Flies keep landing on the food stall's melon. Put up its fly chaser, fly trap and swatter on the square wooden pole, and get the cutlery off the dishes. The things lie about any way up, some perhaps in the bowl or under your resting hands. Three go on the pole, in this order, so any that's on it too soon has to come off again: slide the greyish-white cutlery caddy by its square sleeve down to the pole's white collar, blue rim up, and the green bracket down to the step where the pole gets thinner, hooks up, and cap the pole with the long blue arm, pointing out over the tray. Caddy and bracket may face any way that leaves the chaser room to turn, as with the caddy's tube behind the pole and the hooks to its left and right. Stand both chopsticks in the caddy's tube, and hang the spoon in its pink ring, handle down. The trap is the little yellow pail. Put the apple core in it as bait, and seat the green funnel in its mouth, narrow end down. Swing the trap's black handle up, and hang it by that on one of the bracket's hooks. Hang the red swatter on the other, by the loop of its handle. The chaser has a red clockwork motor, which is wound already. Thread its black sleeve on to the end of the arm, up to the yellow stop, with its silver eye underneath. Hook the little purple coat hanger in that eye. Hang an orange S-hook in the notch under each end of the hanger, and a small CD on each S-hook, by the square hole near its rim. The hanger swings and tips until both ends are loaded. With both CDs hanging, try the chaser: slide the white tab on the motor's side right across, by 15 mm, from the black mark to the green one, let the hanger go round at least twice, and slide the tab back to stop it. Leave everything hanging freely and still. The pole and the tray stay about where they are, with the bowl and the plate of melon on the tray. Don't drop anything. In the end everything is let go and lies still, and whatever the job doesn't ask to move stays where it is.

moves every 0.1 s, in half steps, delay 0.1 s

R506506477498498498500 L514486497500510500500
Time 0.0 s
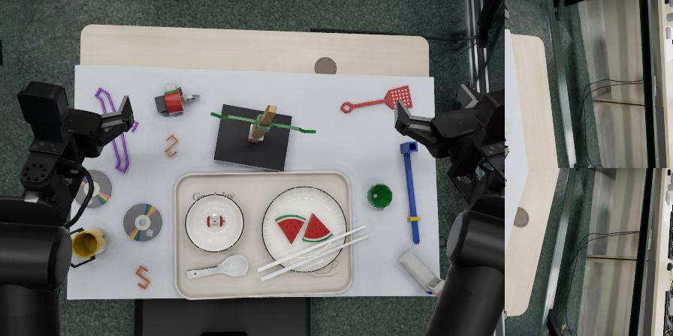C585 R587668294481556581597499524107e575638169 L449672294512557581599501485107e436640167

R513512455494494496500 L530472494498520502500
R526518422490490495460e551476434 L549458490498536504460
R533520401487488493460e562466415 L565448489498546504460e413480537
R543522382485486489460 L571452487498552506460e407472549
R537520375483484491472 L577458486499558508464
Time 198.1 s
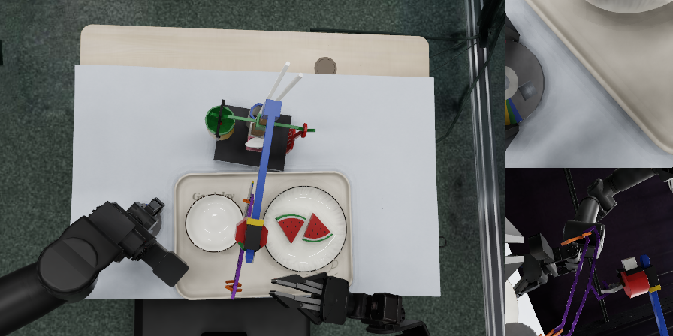C585 R523680206405483528522528593013e592628148 L460721232500600500433500426080e399622192

L500496500500500500484
L500496500500500500484
L500486500
L502472502
L500448504
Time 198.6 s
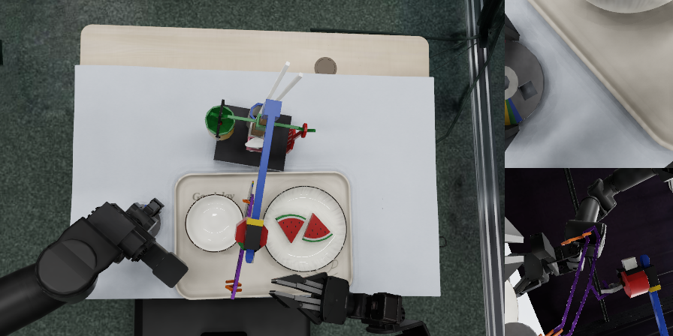C585 R523680206405483528522528593013e592628148 L460719231499600499433499426080e398621192

L500430506
L503454508
L503484508
L498498504
L498498504
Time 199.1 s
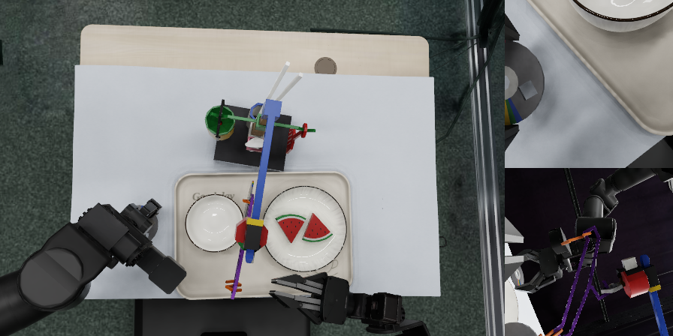C585 R523680206405483528522528593013e592628148 L460710232499600500433499426080e395618192

L498498504
L500498504
L500498504
L500498504
L500498504
L500498504
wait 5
L510490495495496492490
L521482490491492483490
L531470484484486475490
L539462479478482470490
L546456478475480464490
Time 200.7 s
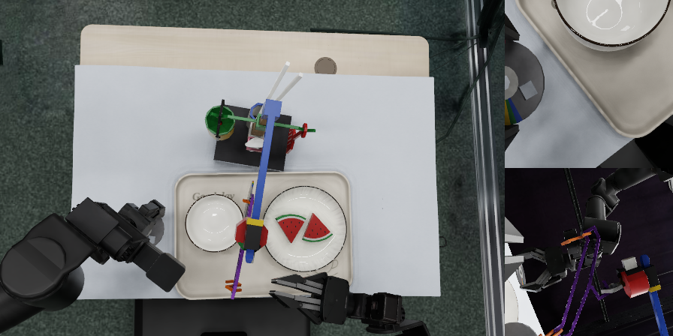C585 R523680206405483528522528593013e592628148 L465705229514599490440501420080e393616191

L548452476473478462490
L550450476473478460490
L550450476473476460490
L548452476471476460490
L548452474471476460490
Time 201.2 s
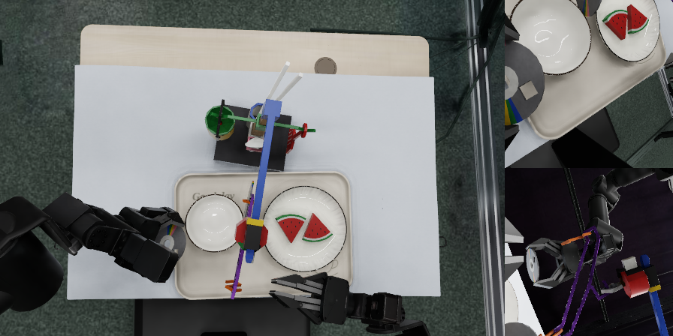C585 R523680206405483528522528593013e592628148 L480691223552581474458498409080e390614187

L550452474471476460490
L550450472471476460490
L552450474471476458490
L552450472469476458490
L544460475473478464490
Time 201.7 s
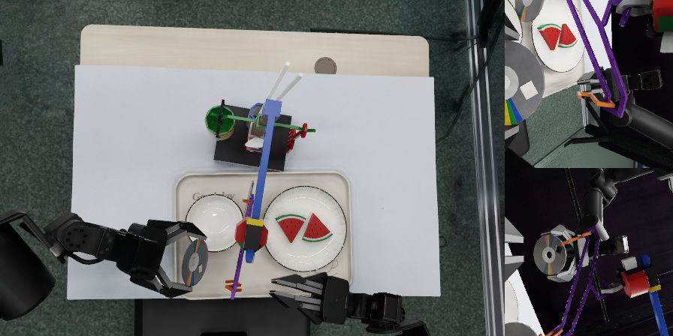C585 R523680206405483528522528593013e592628148 L494676217584546471475485404080e390615180

L536468477478482472490
L527478484484488479490
L519484489489492485490
L510492495493496492490
hold
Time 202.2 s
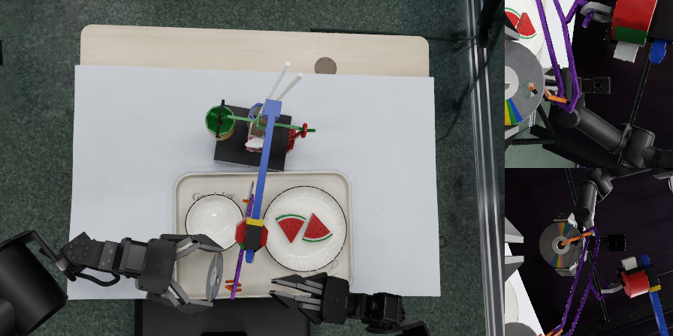C585 R523680206405483528522528593013e592628148 L501669213594523477483475405080e393619174

hold
hold
L506506498500500502490
L514510497
L516512495
L514514495
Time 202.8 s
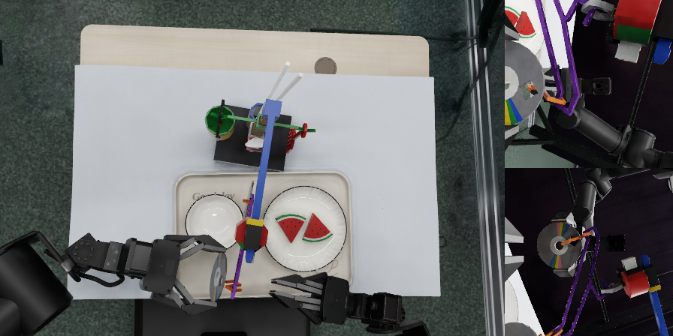C585 R523680206405483528522528593013e592628148 L503670213594523477483475405080e395620174

L514514497
L514514497
L514514497500500494490
L514512497497500490490
L512518497497500488490
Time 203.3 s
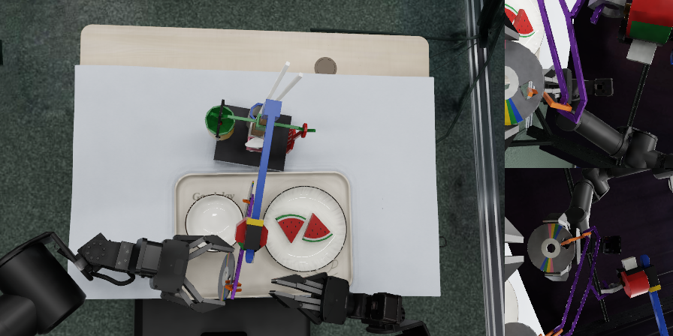C585 R523680206405483528522528593013e592628148 L506673212595521477482475405080e399624174

L510520497497500484490
L508526497495500486490
L506528500495500488490
L504528504498500494490
L504528506
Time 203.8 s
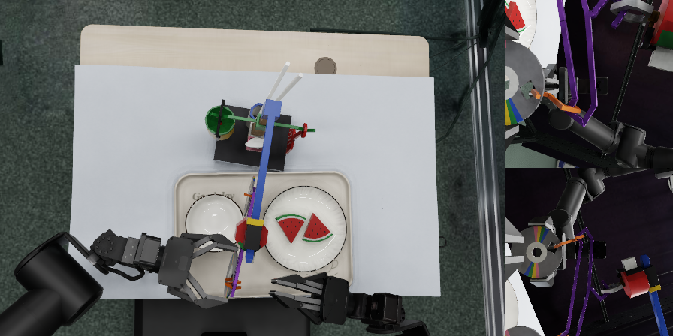C585 R523680206405483528522528593013e592628148 L508679212597509476479474406080e407629173

L502516504
L502514502
L502516504
L504516504
L502508502
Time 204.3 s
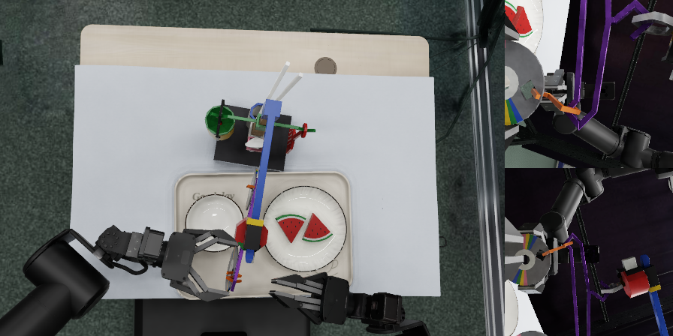C585 R523680206405483528522528593013e592628148 L509683213597509476479474406080e411632175

L502508500
L502512502
L504514504
L502512504
L502506500
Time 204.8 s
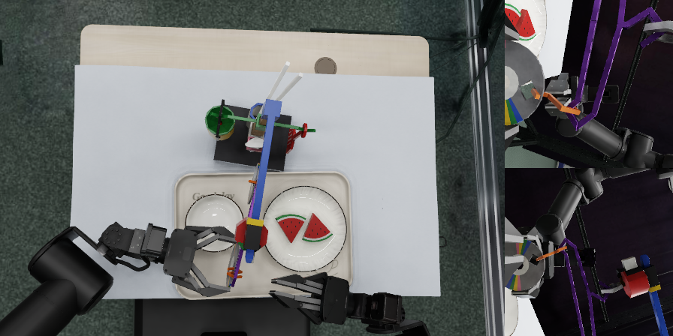C585 R523680206405483528522528593013e592628148 L509686215597509476479474406080e413633176

hold
hold
hold
L502500498500500500515
L500500500500500500515
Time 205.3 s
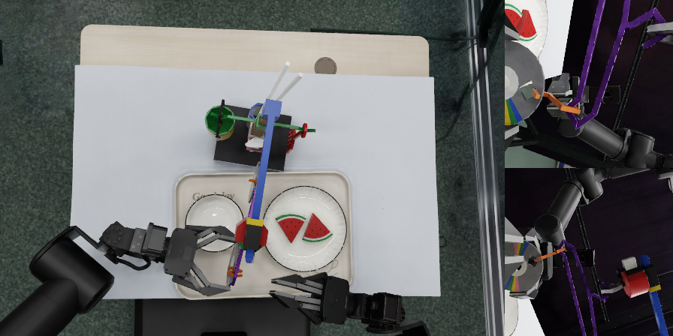C585 R523680206405483528522528593013e592628148 L509686215597509476479474406081e413633176

L500500500500500500512
hold
hold
hold
hold
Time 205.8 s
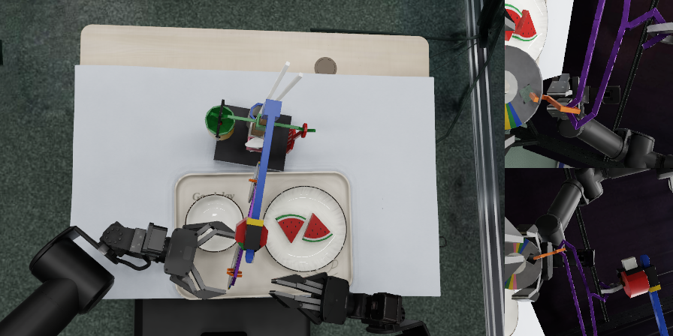C585 R523680206405483528522528593013e592628148 L509686215597509476479474406094e413633176

L482498503
L463496509
L471498510
L475500508
L472498506
L471500508
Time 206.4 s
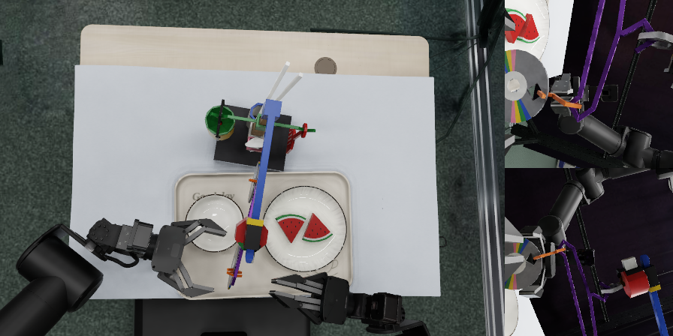C585 R523680206405483528522528593013e592628148 L503686216597508476479474406094e411632176

L476500506
L480500506
L482500505
L484500503
L482500503
